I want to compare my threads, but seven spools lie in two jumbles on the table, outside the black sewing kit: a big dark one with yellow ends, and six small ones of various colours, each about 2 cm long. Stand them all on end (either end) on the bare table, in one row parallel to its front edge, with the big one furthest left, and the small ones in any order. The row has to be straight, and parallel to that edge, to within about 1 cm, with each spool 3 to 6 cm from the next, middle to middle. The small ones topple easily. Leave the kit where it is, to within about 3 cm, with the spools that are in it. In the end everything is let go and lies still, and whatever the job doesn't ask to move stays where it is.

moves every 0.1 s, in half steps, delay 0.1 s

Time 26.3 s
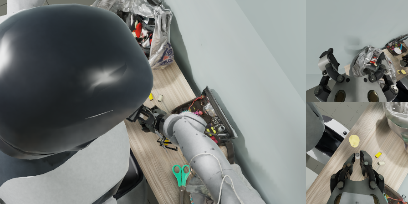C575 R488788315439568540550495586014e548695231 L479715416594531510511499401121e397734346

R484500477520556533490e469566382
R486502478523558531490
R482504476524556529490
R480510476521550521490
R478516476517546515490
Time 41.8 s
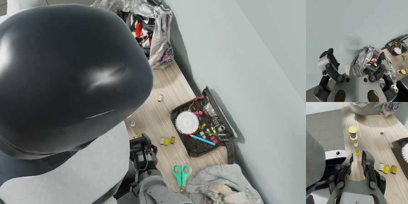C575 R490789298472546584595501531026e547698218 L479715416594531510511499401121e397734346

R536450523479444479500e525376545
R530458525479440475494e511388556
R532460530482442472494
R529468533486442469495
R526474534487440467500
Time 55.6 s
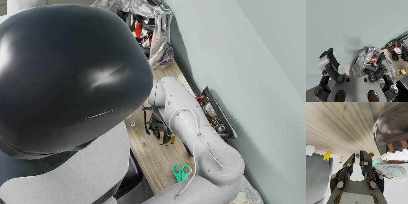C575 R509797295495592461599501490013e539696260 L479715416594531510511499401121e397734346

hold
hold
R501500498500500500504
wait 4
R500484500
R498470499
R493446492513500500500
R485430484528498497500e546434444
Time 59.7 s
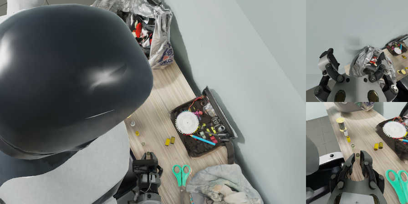C575 R497792283496539592600499505019e534707189 L479715416594531510511499401121e397734346

R503506495
R503506495
R504504495
R504504495
R503492488
R505480480
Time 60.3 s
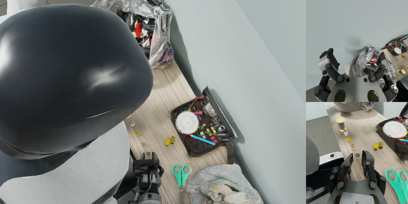C575 R498792282496540592600500504026e535705189 L479715416594531510511499401121e397734346

R508466484492482498500
R512456492484464497500
R524458505479452493500
R522466510476444489500
R522472515477438483493e524450515
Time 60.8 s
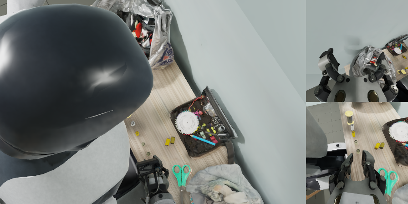C575 R498788278476552582596502526027e537693184 L479715416594531510511499401121e397734346

R518474517478436481493e529462533
R519478522480438477495
R514480522480436476500
R510484520483436475500
R510486520485434471500
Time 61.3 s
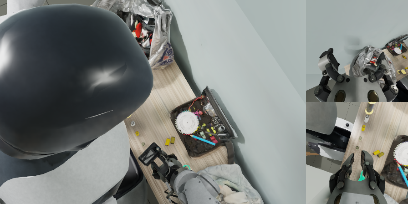C575 R502785279450576541565501576021e546681197 L479715416594531510511499401121e397734346

R509490518487434470500e528478592
R509490518490434469500e519480593
R507490519495436469500
R505490518497434468500
R506492516500434467500
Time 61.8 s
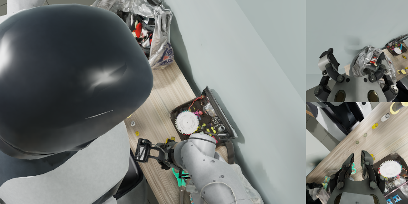C575 R505784280458590508521501598021e552676217 L479715416594531510511499401121e397734346

R504494515503434466500
R502494514506434468500e488452593
R500494513508432468500e481446593
R505496509510432469500
R503498508513434471500
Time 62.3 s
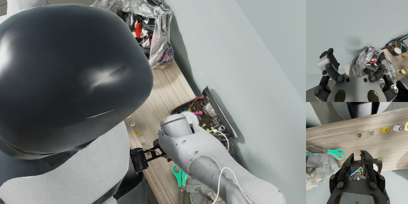C575 R509783285490599496460500592021e550665240 L479715416594531510511499401121e397734346

R501500507516436474500e476458557
R501500507520434476500e471456557
R506500505522434477500
R503500503523436480500
R501504503523444484500
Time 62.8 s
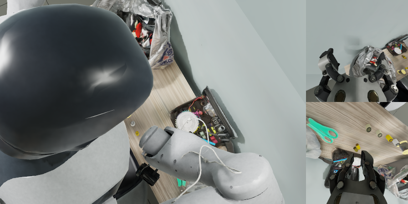C575 R512783289511598517417500556021e545658251 L479715416594531510511499401121e397734346

R502506501520450490500
R503514499510468493500
R503518499502486496500
R497512503500494500500
R494506499
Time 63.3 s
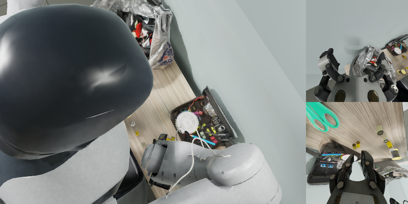C575 R513786290511594532405501530021e543656255 L479715416594531510511499401121e397734346

R493502497
R493500497
R493500497
R493500497
R493500497
R495500497
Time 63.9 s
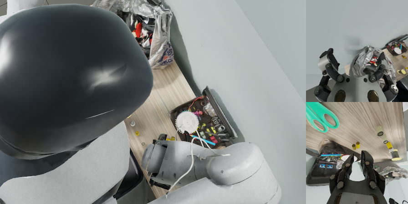C575 R513786290511594532404501530021e543657256 L479715416594531510511499401121e397734346

hold
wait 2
R500512500
R499524502
R502542501
R502552501
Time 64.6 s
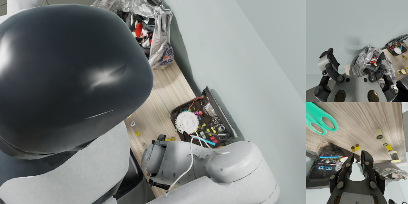C575 R512789290510594531404501529021e543660257 L479715416594531510511499401121e397734346

R501542498
R500528500
R499518502
R501514503
R502506501502500501488
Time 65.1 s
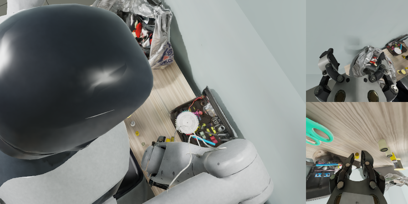C575 R512797290510594531404501529021e543667259 L479715416594531510511499401121e397734346

R502502501503500499488
R503500499501500498492
hold
hold
hold
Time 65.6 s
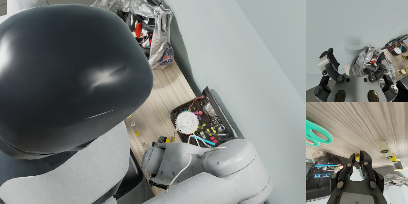C575 R512797290511594532404501528011e543668259 L479715416594531510511499401121e397734346

R502500501500500500505
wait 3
R501484498
R501470498
R493450490492516503500
R490436484486532507500
R485448489481548513500
R490466493475558517500
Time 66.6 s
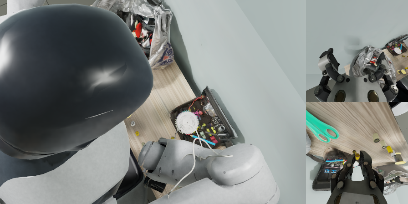C575 R511788286512597521410501544011e544661255 L479715416594531510511499401121e397734346

R490478498476562522500
R493482501478564523500
R493488497481564527500
R491490496485564528500e511502467
R493492492486564531500e512502459
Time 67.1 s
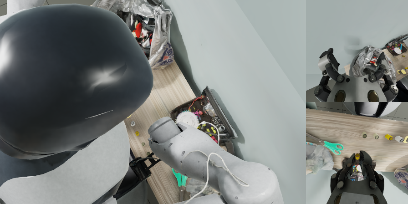C575 R508784283495600496447501585011e548661245 L479715416594531510511499401121e397734346

R499492493490564531500
R499496493494566532500
R493498490497566536500
R494500489501566536500
R496500489504566535500
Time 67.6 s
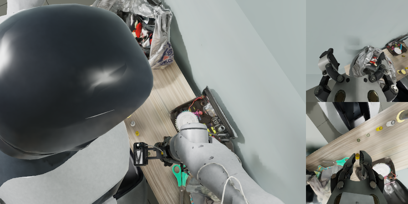C575 R506782281466594499496500600011e551664232 L479715416594531510511499401121e397734346

R495500487508566535500
R495502487511566534500
R492504483515566534500
R490504484518566533500e462556368
R491504482521566530500e449558368
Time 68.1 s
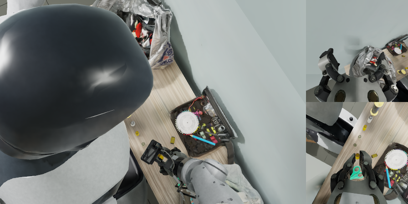C575 R505782279448577537556498583011e549673204 L479715416594531510511499401121e397734346

R492504485525568527500
R491508482527566523500
R488512479527564522500
R486516478529564518500
R487522476529564513500
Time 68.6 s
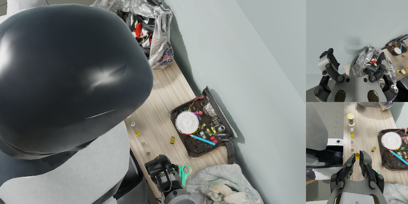C575 R505781278466554577591497542011e538684182 L479715416594531510511499401121e397734346

R480532476526554510500e471578495
R475540477523546508500e473588512
R478544485513524506500
R476544491502504505500
R494524499
